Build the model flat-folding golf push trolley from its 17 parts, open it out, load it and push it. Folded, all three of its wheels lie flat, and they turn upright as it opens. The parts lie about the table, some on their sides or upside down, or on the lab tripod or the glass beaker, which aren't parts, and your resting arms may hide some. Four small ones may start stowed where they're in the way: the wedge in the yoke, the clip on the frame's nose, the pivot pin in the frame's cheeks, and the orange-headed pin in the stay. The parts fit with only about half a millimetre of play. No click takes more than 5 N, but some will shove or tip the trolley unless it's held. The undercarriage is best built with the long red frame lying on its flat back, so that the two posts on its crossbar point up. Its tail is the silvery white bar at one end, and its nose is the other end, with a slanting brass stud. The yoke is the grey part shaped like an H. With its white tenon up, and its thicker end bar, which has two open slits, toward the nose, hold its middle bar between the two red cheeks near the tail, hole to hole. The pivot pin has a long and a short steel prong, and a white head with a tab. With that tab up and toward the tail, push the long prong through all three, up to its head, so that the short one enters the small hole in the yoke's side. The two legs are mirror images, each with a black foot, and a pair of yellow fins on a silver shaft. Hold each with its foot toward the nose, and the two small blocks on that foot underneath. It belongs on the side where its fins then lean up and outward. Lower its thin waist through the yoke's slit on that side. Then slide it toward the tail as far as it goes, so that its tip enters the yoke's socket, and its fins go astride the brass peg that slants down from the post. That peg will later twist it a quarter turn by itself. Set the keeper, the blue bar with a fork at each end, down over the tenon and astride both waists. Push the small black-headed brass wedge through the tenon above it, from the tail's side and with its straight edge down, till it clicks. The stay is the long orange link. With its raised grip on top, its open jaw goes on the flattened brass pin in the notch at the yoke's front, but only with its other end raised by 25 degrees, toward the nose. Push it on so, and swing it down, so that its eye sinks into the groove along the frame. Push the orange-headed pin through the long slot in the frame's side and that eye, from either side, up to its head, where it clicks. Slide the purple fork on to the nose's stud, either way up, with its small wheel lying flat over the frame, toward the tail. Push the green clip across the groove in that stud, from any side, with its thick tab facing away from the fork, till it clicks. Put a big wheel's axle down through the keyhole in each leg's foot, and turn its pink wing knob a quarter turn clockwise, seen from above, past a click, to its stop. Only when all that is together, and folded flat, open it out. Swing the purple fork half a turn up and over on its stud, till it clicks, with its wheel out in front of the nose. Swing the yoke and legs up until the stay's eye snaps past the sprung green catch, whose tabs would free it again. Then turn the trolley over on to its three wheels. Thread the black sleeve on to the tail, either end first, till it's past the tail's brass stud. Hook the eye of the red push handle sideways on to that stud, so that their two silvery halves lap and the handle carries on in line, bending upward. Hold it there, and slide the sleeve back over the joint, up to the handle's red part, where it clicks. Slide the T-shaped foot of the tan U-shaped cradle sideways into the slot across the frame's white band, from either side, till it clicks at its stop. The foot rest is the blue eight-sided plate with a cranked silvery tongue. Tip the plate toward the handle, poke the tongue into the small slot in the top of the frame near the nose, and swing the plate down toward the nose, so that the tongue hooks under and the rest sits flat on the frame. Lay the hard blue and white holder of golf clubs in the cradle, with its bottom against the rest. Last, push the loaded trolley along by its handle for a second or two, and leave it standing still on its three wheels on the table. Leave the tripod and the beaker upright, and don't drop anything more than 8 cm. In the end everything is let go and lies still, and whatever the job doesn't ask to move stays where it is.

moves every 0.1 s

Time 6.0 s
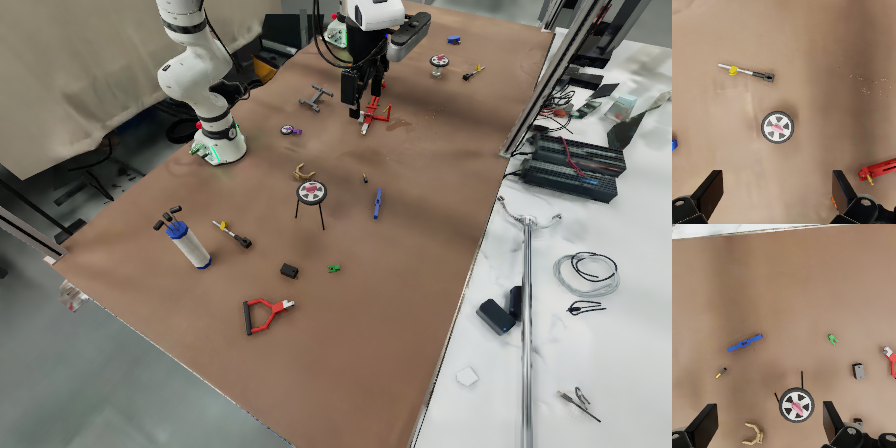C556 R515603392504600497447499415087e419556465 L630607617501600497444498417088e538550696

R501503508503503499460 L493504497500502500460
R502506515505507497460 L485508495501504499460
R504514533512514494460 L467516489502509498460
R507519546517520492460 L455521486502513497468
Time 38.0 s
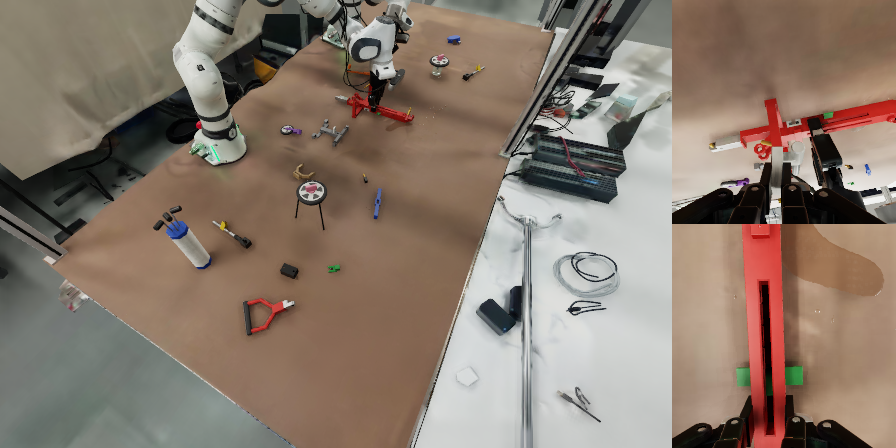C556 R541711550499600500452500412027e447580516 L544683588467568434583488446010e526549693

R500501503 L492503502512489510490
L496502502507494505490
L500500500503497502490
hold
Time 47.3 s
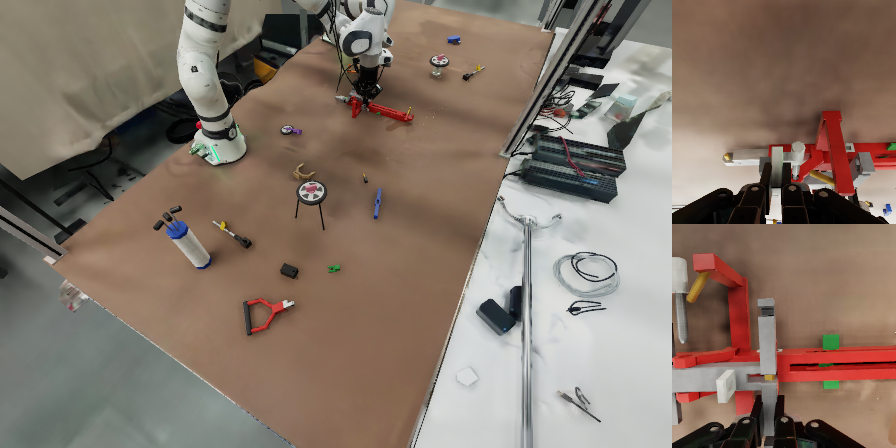C556 R530704548499600500588501453013e442570506 L524699581466571438587499452010e533556677

hold
L498500498
L497500496500499499490
L497500494
L498501493
L498502493
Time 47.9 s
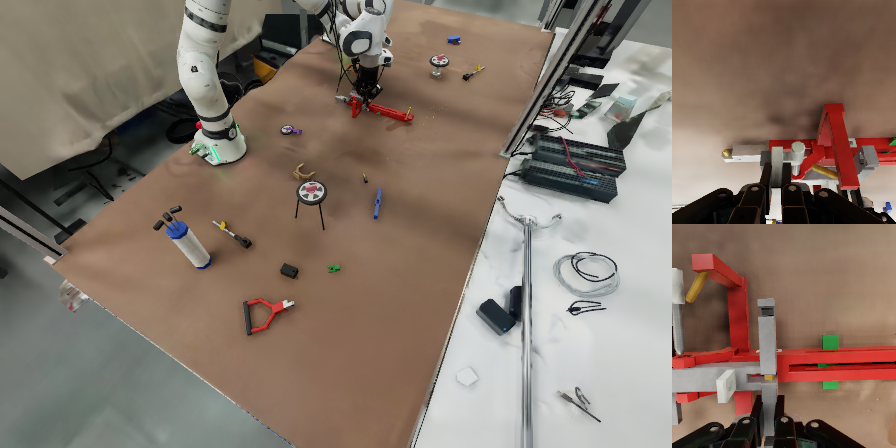C556 R530704548499600500588501453013e442570506 L523699579467571438588499452010e532556676

L497502493
L496502493
L496501493
L496501492
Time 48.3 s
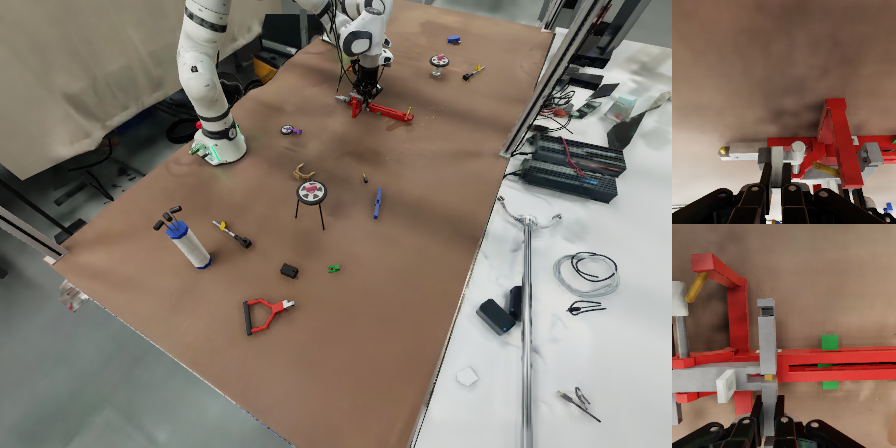C556 R530704548499600500588501453013e442570506 L522699577467571438588499452010e533557674

L496501493
L497501493
L497501494
L496501492
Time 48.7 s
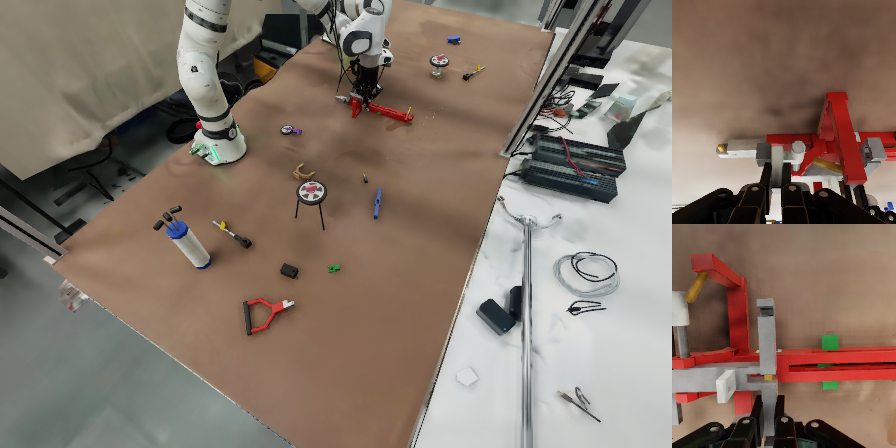C556 R530704548499600500588501453013e442570506 L521699575468572438588498452010e533557673

L495501491
L495502492
L496502493
L496502493
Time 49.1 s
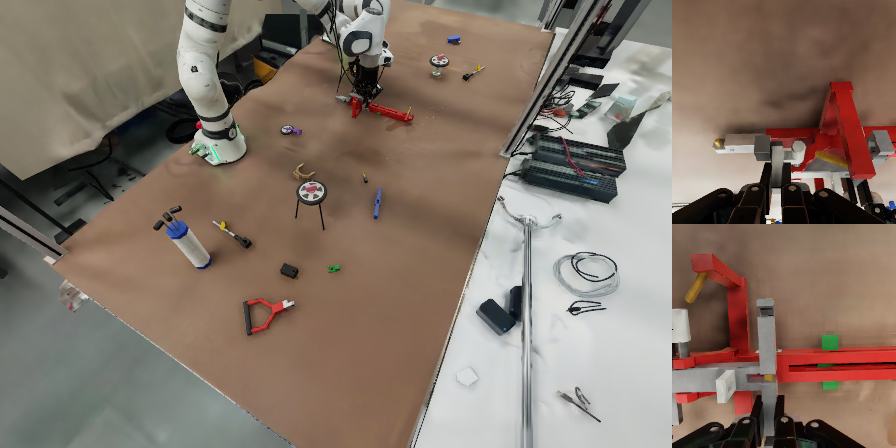C556 R530704548499600500588501453013e442570506 L519699572467571438588499452010e533558672

L496501493
L497501494
L496501493
L497501494
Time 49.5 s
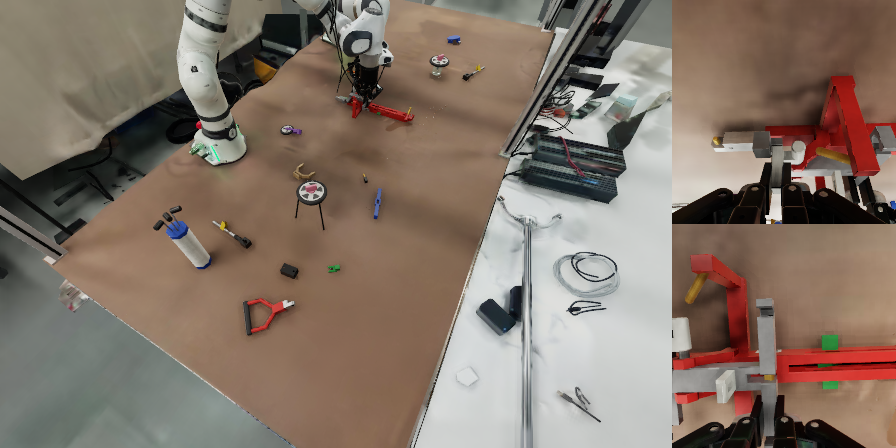C556 R530704548499600500588501453013e442570506 L518699571468572438588498452010e533559671

L497501495
L497501496
L497501496
L498501496
L498501496
L498501496
L498501496
L498501496
L498501496
L498501496
L498501496
L498501496
L498501497
L499501498498500501490
L500501499497500502490
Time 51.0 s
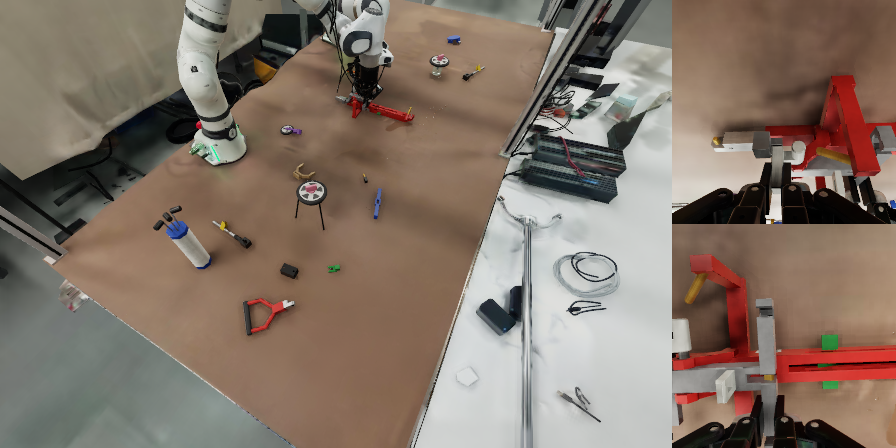C556 R531704548499600500588501453013e442570506 L518699571467571437588498452010e533559671

L500500500497500502490
L500500500
L499500499
L498500497
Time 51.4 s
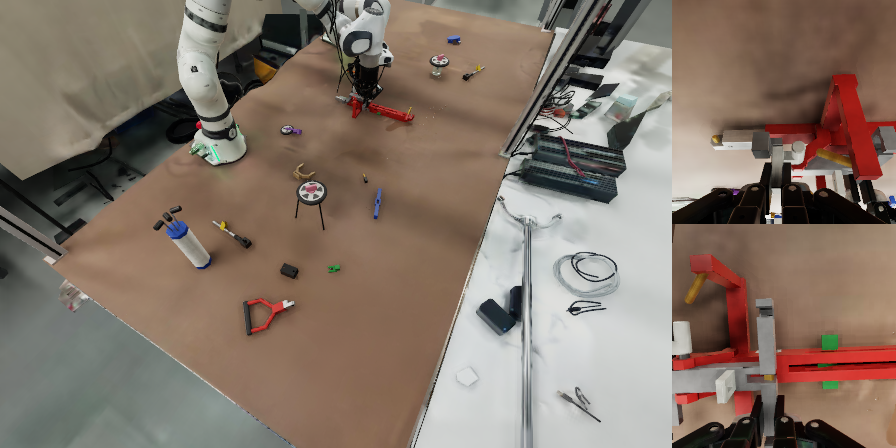C556 R531704548499600500588501453013e442570506 L518699571466569436588499452010e534559670

L498500495
L498500497
hold
hold
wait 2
